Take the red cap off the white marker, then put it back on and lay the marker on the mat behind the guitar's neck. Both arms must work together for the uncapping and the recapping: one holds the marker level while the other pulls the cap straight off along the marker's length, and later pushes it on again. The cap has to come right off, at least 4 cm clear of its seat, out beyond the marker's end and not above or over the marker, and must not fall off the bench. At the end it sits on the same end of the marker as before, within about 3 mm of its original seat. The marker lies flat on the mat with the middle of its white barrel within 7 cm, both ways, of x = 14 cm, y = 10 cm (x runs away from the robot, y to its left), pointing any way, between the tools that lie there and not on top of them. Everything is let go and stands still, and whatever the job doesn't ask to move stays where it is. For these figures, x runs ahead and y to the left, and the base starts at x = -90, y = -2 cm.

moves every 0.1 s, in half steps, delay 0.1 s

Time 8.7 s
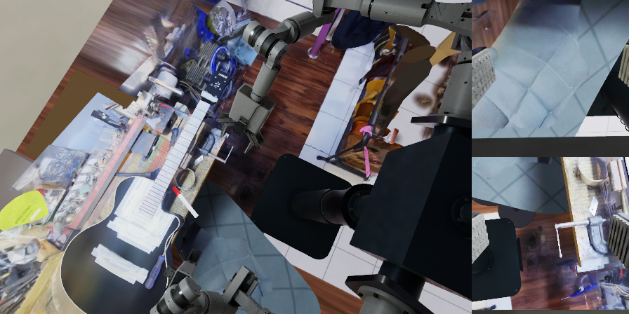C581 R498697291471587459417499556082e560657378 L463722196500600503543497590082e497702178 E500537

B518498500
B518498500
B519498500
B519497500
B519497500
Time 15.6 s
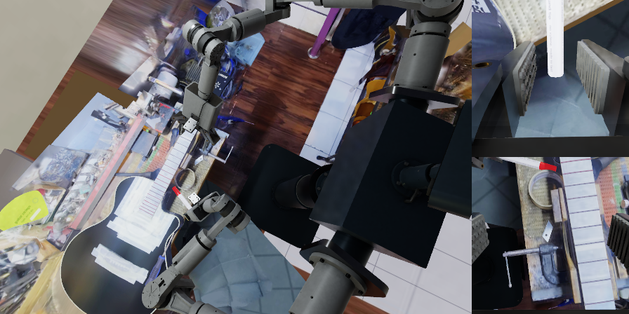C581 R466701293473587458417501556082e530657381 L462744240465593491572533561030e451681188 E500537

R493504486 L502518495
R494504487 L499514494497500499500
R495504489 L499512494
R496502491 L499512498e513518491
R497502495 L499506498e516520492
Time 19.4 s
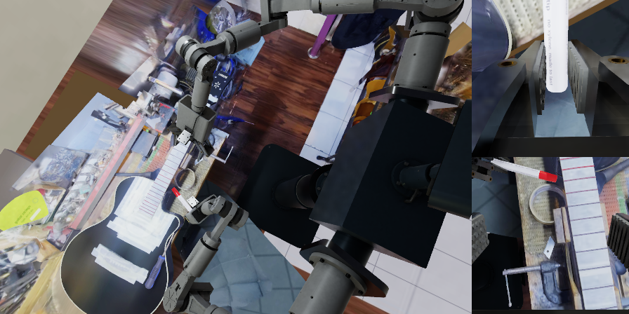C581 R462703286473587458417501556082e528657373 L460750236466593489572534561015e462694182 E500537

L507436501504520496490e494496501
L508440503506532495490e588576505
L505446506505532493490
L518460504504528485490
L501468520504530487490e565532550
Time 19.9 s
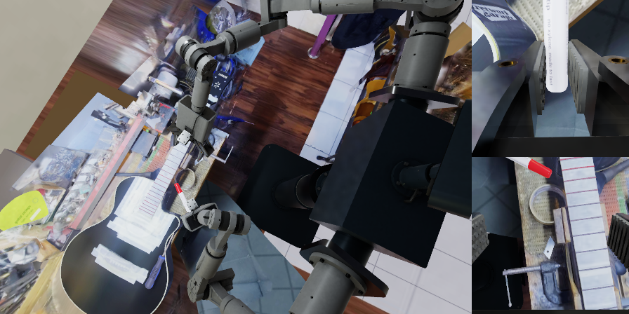C581 R462703286473587458417501555082e528657373 L461733237468595499586529541015e475703186 E500537

L491476531504530487490e489492523
L479474529502534490490
L472474530500536491490
L474474529500532491490
L474474529500532491490
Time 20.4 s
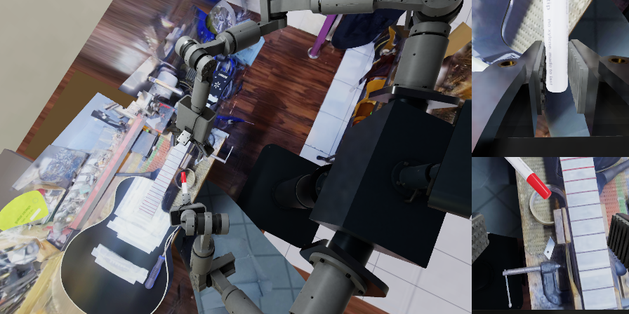C581 R462703286473587458417501555082e527657373 L458726244481598509598518511015e476703193 E500537

L475474530500534491490
L474474529500534491490
L474474529500532491490
L474474529500532491490
L477474530500532491490
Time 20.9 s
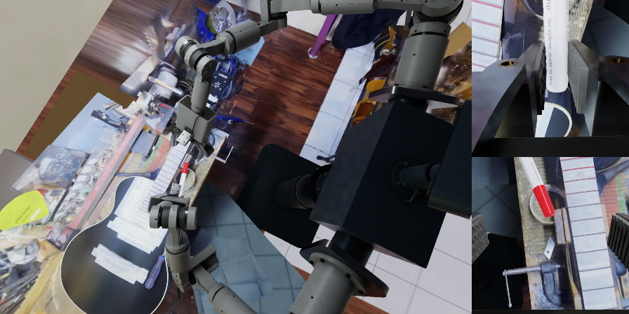C581 R462703285473587458417501555082e527657373 L452720252494599512597509478015e465694196 E500537

L476476528500534491490
L476476528500534491490e458454510
L476476528498532492490
L479480520499522494490
L487486513500514496490
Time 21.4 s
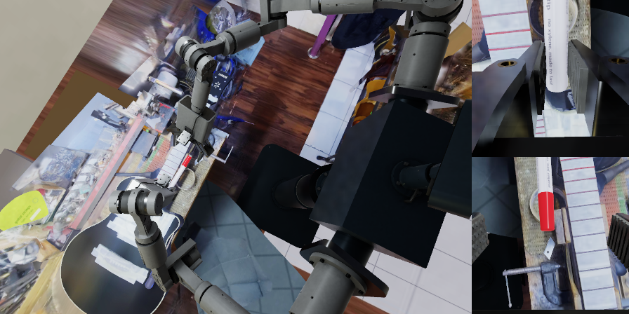C581 R462703285473587458417501555082e527657373 L446714259506599512586501449015e455683200 E500537

L495492507499508498490
L496498502
hold
hold
hold
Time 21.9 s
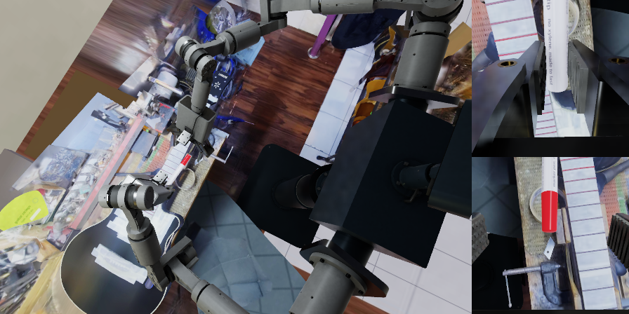C581 R462703285473587458417501555082e527657373 L445712260508599511583499444015e453680201 E500537

R500500500500498500460 L502492504
R498500501500498500460 L505484506
R500500500500500500460 L506484508
R500500500500500500478 L504486509
L502492504
R500500500500500500505 L502492504
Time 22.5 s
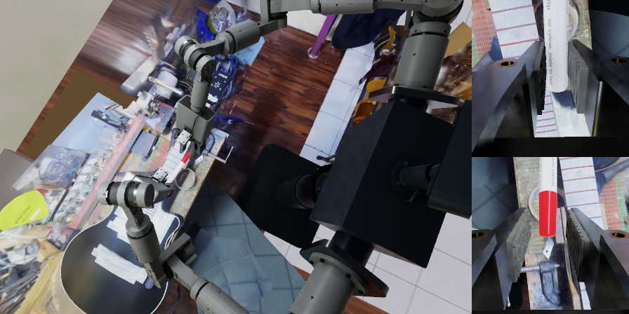C581 R461704286473587458417500555028e527657373 L446709262508599511583500444015e453679204 E500537

L503490505
L503490505
L503490505
L504492504
L504492503
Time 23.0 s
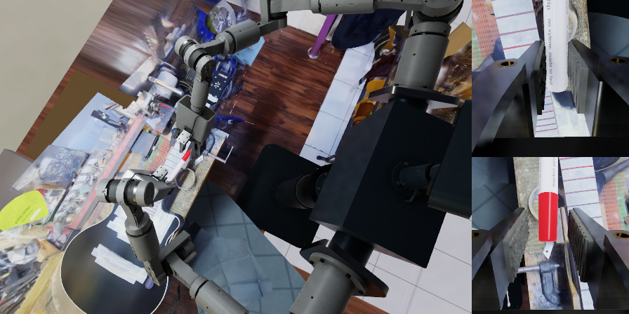C581 R461704286473587458417500555030e527657373 L446707263508599511583500444015e452677206 E500537

L501494502
L502494504
L502494504
hold
L501498502
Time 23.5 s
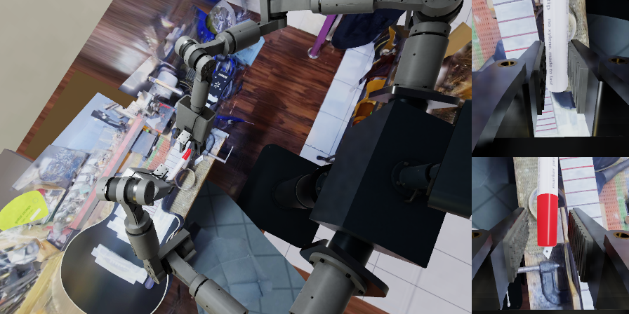C581 R461704286473587458417500555030e527657373 L447705264508599511583500444015e452676207 E500537

L501496502
L501496502
L501496502
L503496501
L501496502
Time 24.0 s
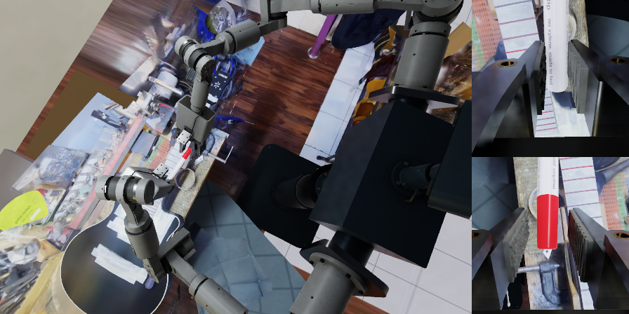C581 R461704286473587458417500555030e527657373 L447704264508599511583500444015e452676208 E500537

L501496502
L501496502
L501496502
L501496502
L501496502
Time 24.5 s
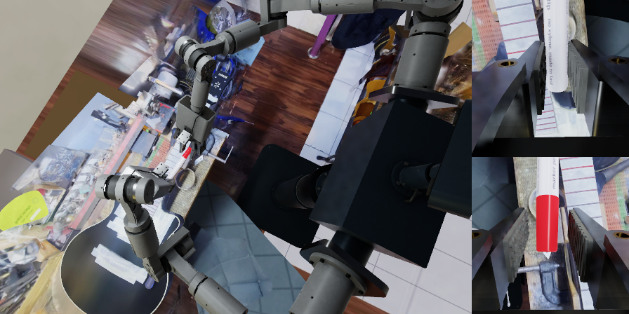C581 R461704286473587458417500555030e527657373 L448703265508599511583500444015e452675209 E500537

hold
hold
hold
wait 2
R499500498500500500470
R499500498500500500470
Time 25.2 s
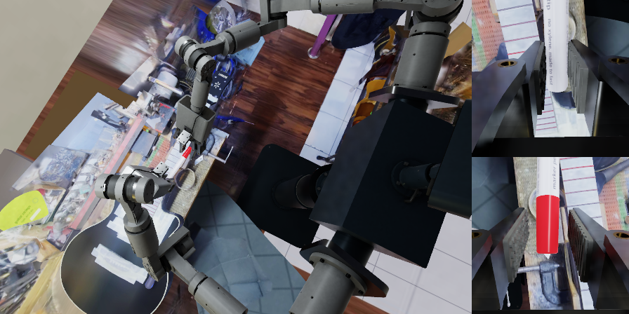C581 R461703286473587458417500555025e527657373 L448703265508599511583500444015e452675209 E500537

R500500500500500500480
R500500500500500500485
R500500500500500500485
R500500500500500500485
R507500510
R514500520
R507500514
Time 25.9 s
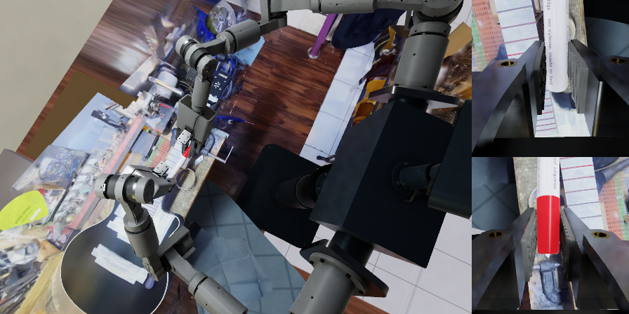C581 R462703287472587458417500556015e528657374 L448702266508599512583500444015e452675209 E500537

R507502514
R515502521
R514500524
R507500514
R509502513
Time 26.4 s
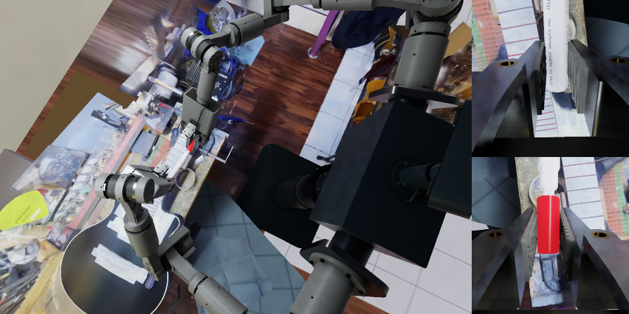C581 R465703291473587458416500555015e530658379 L448702265508599512583500444015e452675209 E500537

R513502516
R512502519
R509500518
R508500516
R509500513
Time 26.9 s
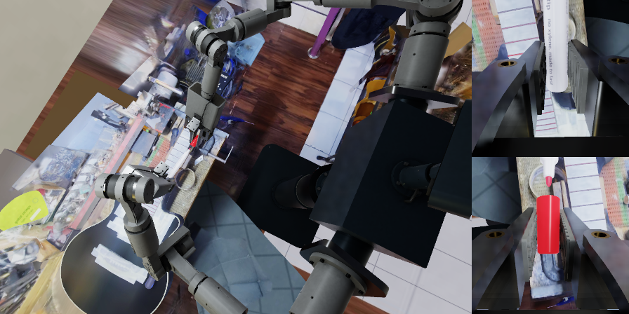C581 R468703295473587459416500555015e531659384 L448702265508599512583500444015e452675209 E500537

R507502510
R504500509
R505500511
R504500509
R506502508
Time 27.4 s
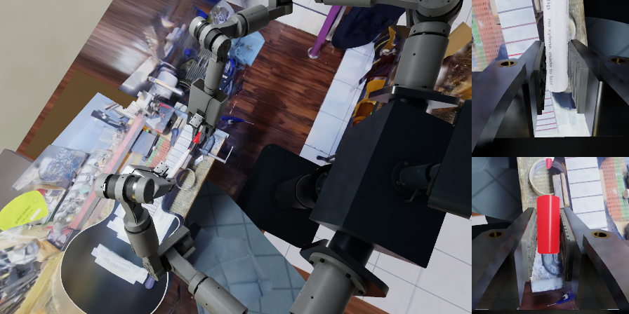C581 R470703298473587459416500555015e533659386 L448702265508599512583500444015e452675209 E500537

R506500508
R504500507
R503500505
R503502505
R503502505
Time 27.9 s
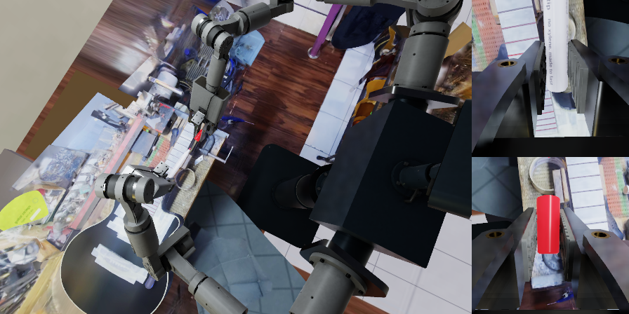C581 R471703300473587459416500555015e533660388 L448702265508599512583500444015e452675209 E500537

R504500504
R504500504
R503502505
R502500504
R502500504
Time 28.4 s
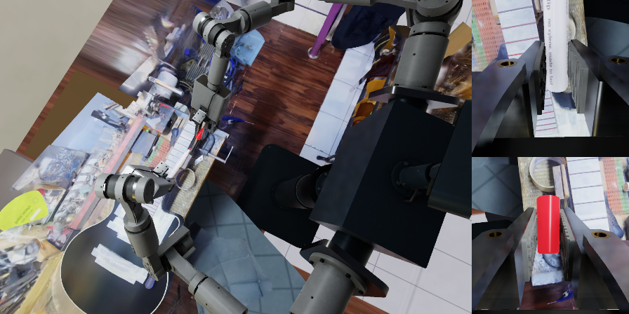C581 R472703301473587459416500555015e534660389 L448702265508599512583500444015e452675209 E500537

R503500505
R503500505
R502500504
R504502503
R504502504
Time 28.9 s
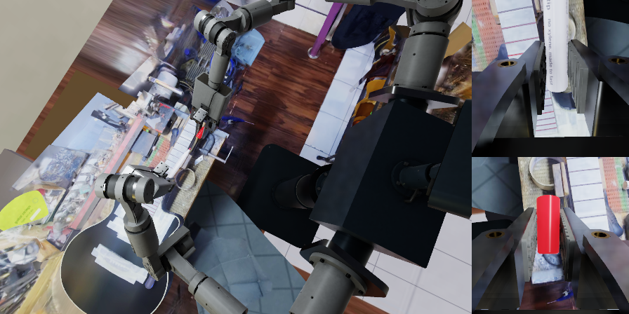C581 R472703302473587459416500555015e535660390 L448702265508599512583500444015e452675209 E500537

R502500504
hold
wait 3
R493500490
R487502479
R486502476
